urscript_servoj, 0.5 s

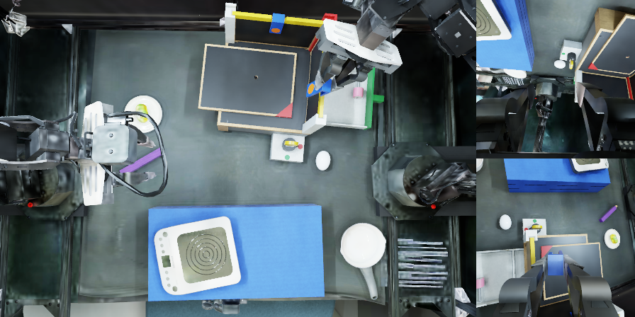R joints -52 -4 2 31 93 46, 175 -168 284, -35 36 -87, 15 93 33, 19. L joints 12 -31 25 -10 57 9, 35 146 304, -2 -64 -77, 100 5 -8, 45. Camera -4 5 848, 8 -2 -100, 0 -100 2
servoj([-0.8998, -0.0731, 0.0418, 0.5462, 1.6274, 0.8049]) # right
rq_move(180) # right
servoj([0.2088, -0.5347, 0.4319, -0.1812, 0.9996, 0.1590]) # left
rq_move(77) # left

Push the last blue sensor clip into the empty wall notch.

servoj([-0.9021, 0.0976, -0.2002, 0.3773, 1.8234, 0.8517]) # right
rq_move(255) # right
servoj([0.1029, -0.6622, 0.4665, 0.0070, 1.2420, -0.0322]) # left
rq_move(71) # left
